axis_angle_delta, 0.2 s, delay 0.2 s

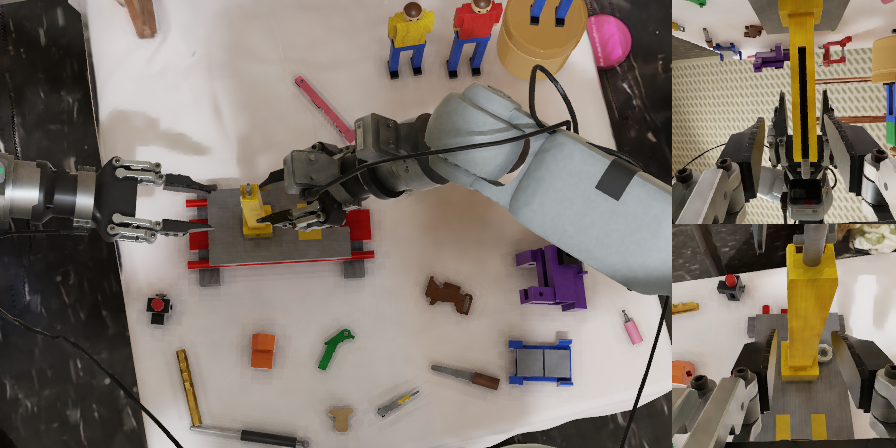R 443 30 143, 15 71 -69, 98 -20 1, 38. L 450 96 162, -27 -92 -28, 96 -27 -3, 38. Camera 107 33 1359, 23 -6 -97, -25 -97 0

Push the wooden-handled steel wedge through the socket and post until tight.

right position: -0.4 -1.6 1.7; rotation: 0.87 0.07 -0.49 0.1; gripper: 3.8
left position: 0.0 0.0 0.0; rotation: -0.66 -0.72 -0.22 0.1; gripper: 3.8
